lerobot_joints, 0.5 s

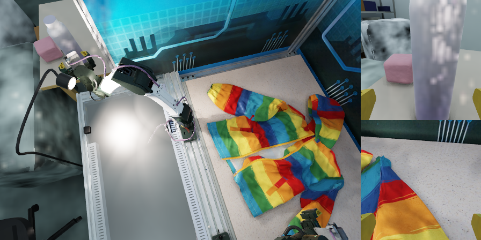R joints 5 89 22 48 6 -2, 390 -278 75, 94 1 -35, 4 -100 8, 93. L joints 151 128 76 52 35 0, -450 699 164, -39 92 2, 92 39 0, 93. Camera -119 -15 922, 10 35 -93, 96 -27 0
{"right_j1.pos": 5.4, "right_j2.pos": 89.3, "right_j3.pos": 21.9, "right_j4.pos": 47.7, "right_j5.pos": 5.7, "right_j6.pos": -2.5, "right_grip.pos": 100, "left_j1.pos": 150.8, "left_j2.pos": 127.6, "left_j3.pos": 76.4, "left_j4.pos": 52.2, "left_j5.pos": 35.3, "left_j6.pos": -0.4, "left_grip.pos": 100}

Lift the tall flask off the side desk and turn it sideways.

{"right_j1.pos": 5.4, "right_j2.pos": 89.3, "right_j3.pos": 21.9, "right_j4.pos": 47.7, "right_j5.pos": 5.7, "right_j6.pos": -2.5, "right_grip.pos": 100, "left_j1.pos": 149.7, "left_j2.pos": 131.4, "left_j3.pos": 82.7, "left_j4.pos": 47.0, "left_j5.pos": 38.2, "left_j6.pos": 0.2, "left_grip.pos": 100}
